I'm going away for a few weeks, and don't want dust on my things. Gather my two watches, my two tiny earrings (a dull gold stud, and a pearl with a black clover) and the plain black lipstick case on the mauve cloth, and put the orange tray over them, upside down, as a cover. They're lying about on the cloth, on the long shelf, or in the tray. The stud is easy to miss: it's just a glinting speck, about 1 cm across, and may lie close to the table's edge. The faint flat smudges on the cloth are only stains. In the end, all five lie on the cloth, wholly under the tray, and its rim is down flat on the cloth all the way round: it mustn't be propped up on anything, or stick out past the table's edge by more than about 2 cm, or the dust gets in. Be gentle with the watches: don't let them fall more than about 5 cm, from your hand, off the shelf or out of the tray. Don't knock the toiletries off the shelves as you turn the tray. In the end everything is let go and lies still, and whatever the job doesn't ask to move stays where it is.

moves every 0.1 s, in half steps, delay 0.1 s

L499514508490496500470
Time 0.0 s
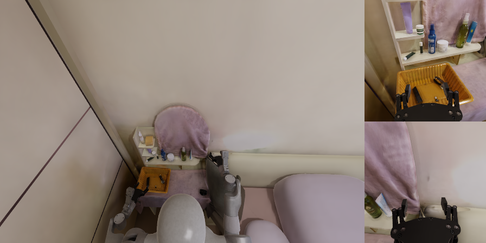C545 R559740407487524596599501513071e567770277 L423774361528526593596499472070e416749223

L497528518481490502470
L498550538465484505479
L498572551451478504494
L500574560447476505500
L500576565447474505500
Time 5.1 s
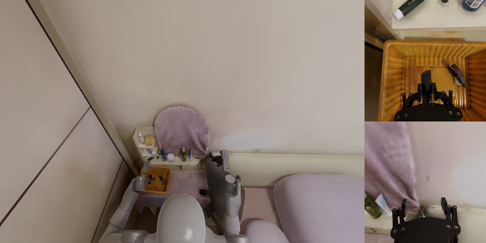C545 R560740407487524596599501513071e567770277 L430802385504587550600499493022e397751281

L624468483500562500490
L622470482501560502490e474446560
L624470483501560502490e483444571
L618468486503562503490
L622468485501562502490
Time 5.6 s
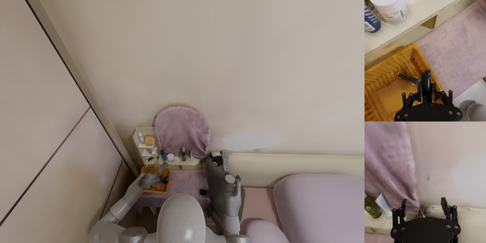C545 R560740407487524596599501513071e567770277 L462795379530587540581499442022e393740294

L622474485501560502490
L626478486503560500490
L619508487503558500490e547456588
L612536488501554502490e559468581
L565582490500534503490
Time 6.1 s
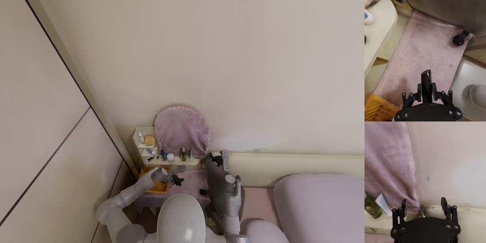C545 R560740407487524596599501513071e567770277 L493794375547586520541500409022e400732313

L532610497500514500490
L503612495
L504592492
L502560496
L501540494
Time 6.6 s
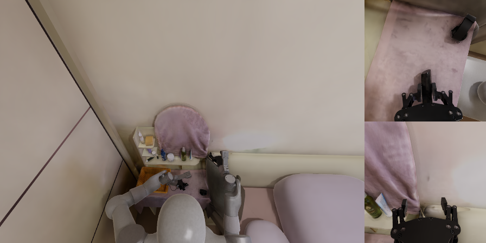C545 R560740407487524596599501513071e567770277 L499816375548586515531500405022e408735317

L503518497
L503508497
L504500499
hold
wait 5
L500500500500500500515
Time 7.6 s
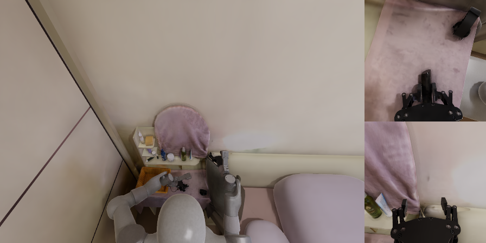C545 R560740407487524596599501513071e567770277 L499819374548586515530500405022e409737317

L500500500500500500515
L500484500500500500513
L500468500
L485434504500486500500
L469410510500472500500
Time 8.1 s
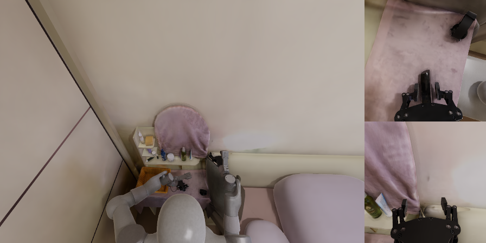C545 R560740407487524596599501513071e567770277 L499815374547587516532499405035e408737316

L450426515502454499500
L439452514502442499500
L433478506499438498500
L435484507499438498500
L437490505499438498500
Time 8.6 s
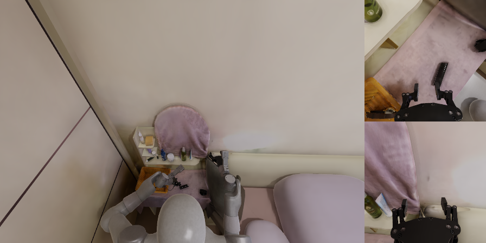C545 R560740407487524596599501513071e567770277 L484801379534587537572501430035e403744304

L441488507497438497500e532560445
L441488507497436497500e529542460
L436484514500436500500
L441486510500438497500
L439486511500438497500e492490509
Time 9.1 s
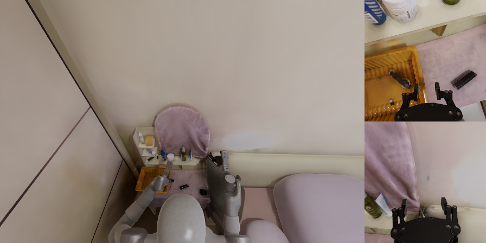C545 R560740407487524596599501513071e567770277 L467798382509587549598501481035e409755294

L438492513500438497500e416396574
L424492521501438504500
L411524537502446509500e445382584
L413552549502454509500e496456542
L453558531501476504500
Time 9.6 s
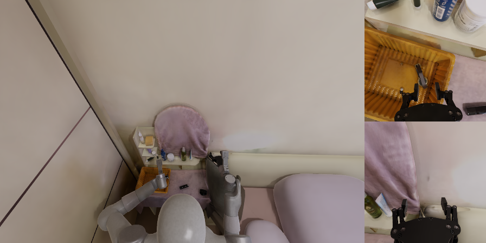C545 R560740407487524596599501513071e567770277 L452801387485587548595499531035e400739307

L488546517
L497526505
L497510500e499494506
Le497492505
L496498501
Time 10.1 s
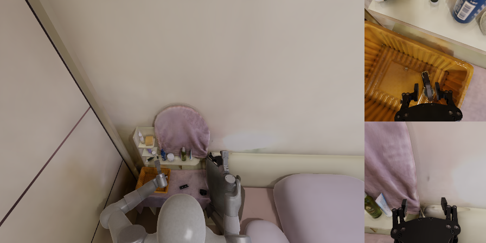C545 R560740407487524596599501513071e567770277 L449808390481586547593500537035e402739309

L496498501
hold
hold
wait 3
L501512502496494498500
L503526503492486496500
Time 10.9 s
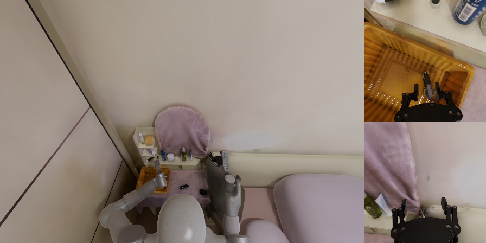C545 R560740407487524596599501513071e567770277 L448809390481587546592500538035e402739309

L503540510492486496500
L499548514495490497500
L496540511497494500500e514498514
L497530505e507492512
L501510507
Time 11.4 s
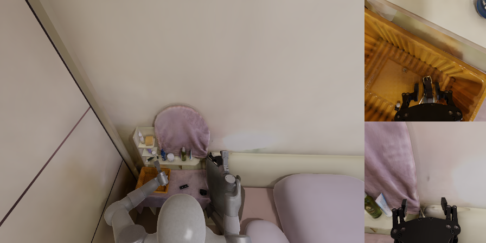C545 R560740407487524596599501513071e567770277 L448818392479589540589500546035e406741312

L501504502
hold
hold
hold
L503502500499502498465
L503502500499502498465
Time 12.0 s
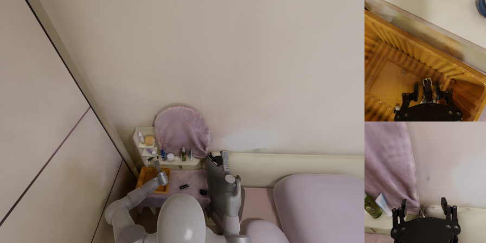C545 R560740407487524596599501513071e567770277 L448819393479589540589500546030e407740313

L500500500500500500476
L498500501500500500490
L500500500500500500490e498488507
L500500500500500500490e498488507
hold
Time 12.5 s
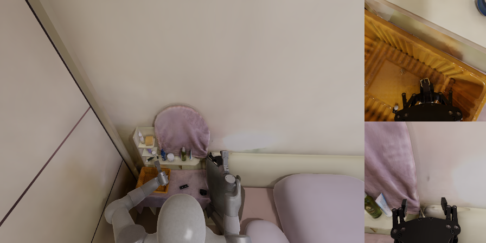C545 R559740407487524596599501513071e567770277 L448819393479589540589500546011e407739313

hold
hold
L502486496
L505470491
L507460489
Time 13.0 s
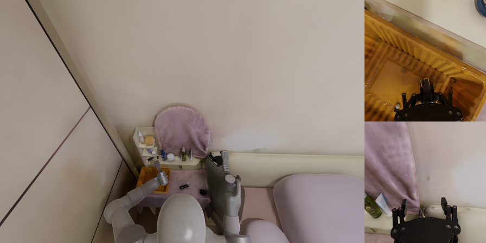C545 R559740407487524596599501513071e567770277 L448817392479589540589501546011e406738313

L508460491
L506476495
L504490499e495484507
Le495486507
hold
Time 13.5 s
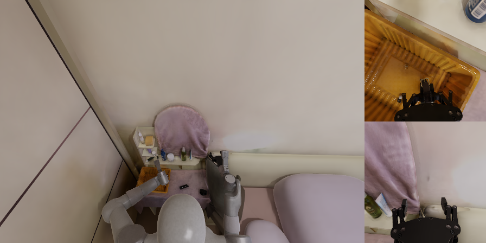C545 R559740407487524596599501513071e567770277 L449812390479589540589500546011e404736314

hold
hold
L500486500
L500470500
L514438501500514500490
L530416501502530499490
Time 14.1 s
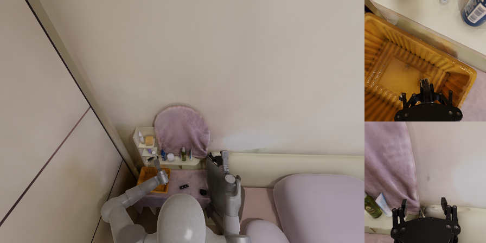C545 R559740407487524596599501513071e567770277 L450807390480589540590500544011e403733314

L548432505503546500490e476450509
L558462501503558500490e483454511
L561486499501562502490
L557494500501562502490
L560498497498562501490
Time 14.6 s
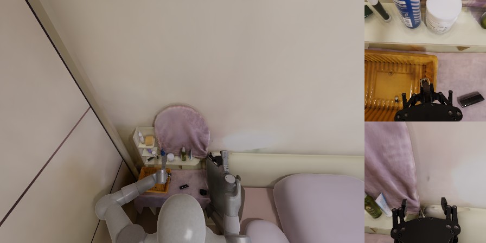C545 R559740407487524596599501513071e567770277 L464796390501589546600499499011e399725316

L560498497498560501490
L560500500501560502490
L561504499501562502490
L560516497498560501490
L561522499498560501490e531494529
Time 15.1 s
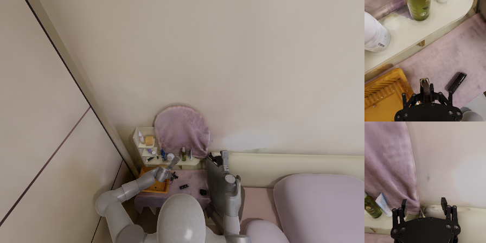C545 R559740407487524596599501513071e567770277 L480797389526589538584500445011e401722319

L548558499500548503490e537508526
L536590499498534501490
L516596494498518501490
L503584497
L497558497
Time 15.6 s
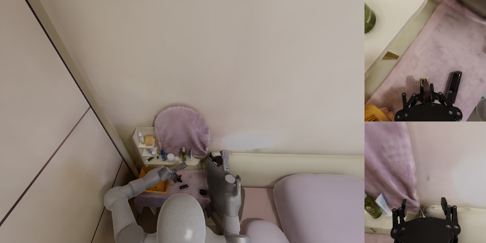C545 R559740407487524596599501513071e567770277 L490813389536589529562500421011e409724324

L499540496
L500518500
L502508499
hold
hold
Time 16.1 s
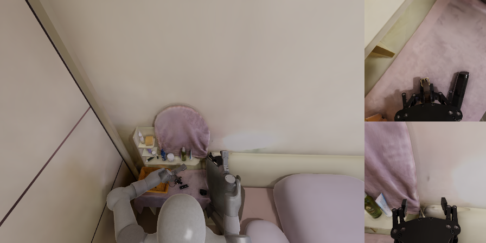C545 R559740407487524596599501513071e567770277 L489820389536589528562500421011e411727324

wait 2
L500500500500500500524
L500500500500500500524
L500482500500500500520
L500466500500500500506
L482428500498494501500
L465402495497488503500
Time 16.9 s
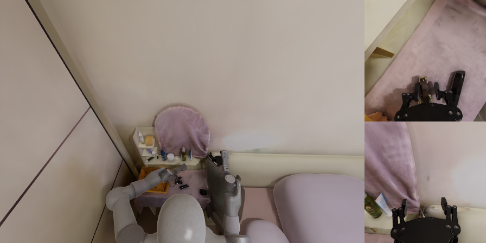C545 R559740407487524596599501513071e567770277 L489816388535590527562499422033e409725324

L429410486494474505500
L400434474488464507500
L383456465485460510500
L383460465486460511500
L380464462486460511500
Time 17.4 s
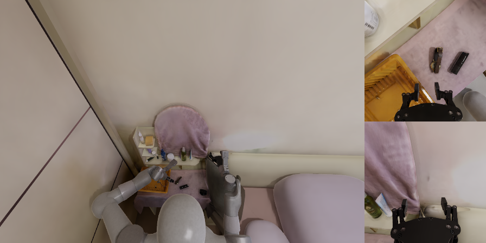C545 R559740407487524596599501513071e567770277 L468799381521594525581497442034e396719315

L380464465486460509500
L384492469486462509500
L386520475488462510500
L427568487491474508500
L463600502495488504500
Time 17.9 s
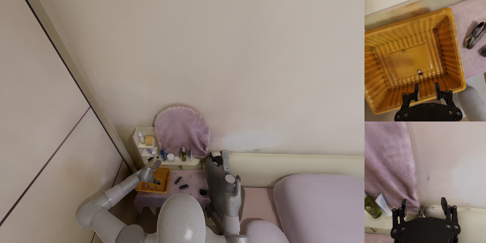C545 R559740407487524596599501513071e567770277 L440799373506598518596499472034e386715305

L496586501
L500556500
L501522504
L498508501
hold
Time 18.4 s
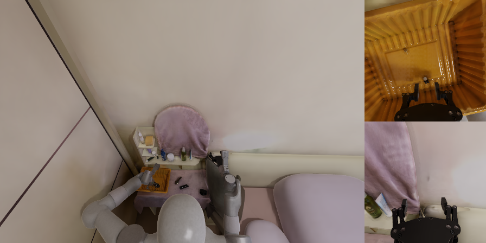C545 R559740407487524596599501513071e567770277 L438814374505599517597500475034e388720306

hold
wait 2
L501502504501498502493
L501508507500496500493
L504508505500498500495
L501510504500498500500
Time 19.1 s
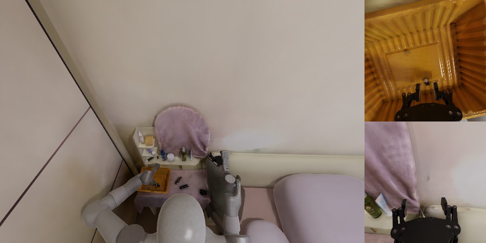C545 R559740407487524596599501513071e567770277 L437815375504598517597500476028e389720307

L502512506
L501512504500496500500
L501512502
L500514500
L501512502
